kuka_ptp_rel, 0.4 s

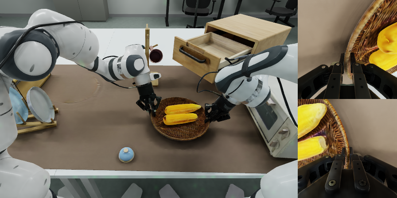R joints 16 -14 -7 -160 36 145 -8, 373 -270 39, 3 37 -93, -19 -91 -37, 12. L joints -16 22 -23 -112 -20 121 -11, 417 -2 38, -37 -27 -89, -14 -93 34, 14. Camera -191 6 671, 75 1 -66, 2 -100 0

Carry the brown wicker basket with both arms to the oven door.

R: PTP_REL {A1 0.26, A2 0.75, A3 -0.13, A4 0.05, A5 0.78, A6 0.50, A7 -0.75}
R: GRIP(0.1)
L: PTP_REL {A1 0.00, A2 0.53, A3 0.01, A4 0.18, A5 0.17, A6 -0.01, A7 -0.20}
L: GRIP(0.5)
